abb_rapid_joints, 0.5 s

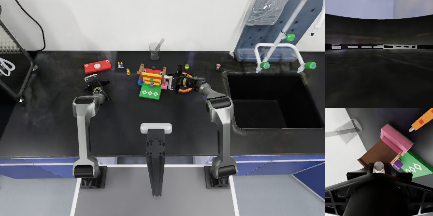R joints 10 131 -87 -82 -35 9, 545 -77 108, 58 67 -46, -70 13 -70, 19. L joints 1 146 -84 -35 -43 19, 601 396 15, 86 40 -31, -43 90 -1, 12. Camera -199 -12 1038, 50 -2 -87, -1 -100 2
T_ROB_R: MoveAbsJ [10.4,130.6,-87.2,-82.0,-35.4,9.4], vmax, fine, tool0;
T_ROB_R: g_MoveTo 18.7;
T_ROB_L: MoveAbsJ [1.3,146.2,-83.8,-35.0,-42.7,18.6], vmax, fine, tool0;
T_ROB_L: g_MoveTo 11.9;

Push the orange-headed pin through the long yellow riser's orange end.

T_ROB_R: g_MoveTo 0.0;
T_ROB_L: MoveAbsJ [1.3,142.5,-82.8,-36.8,-40.5,21.0], vmax, fine, tool0;
T_ROB_L: g_MoveTo 0.0;
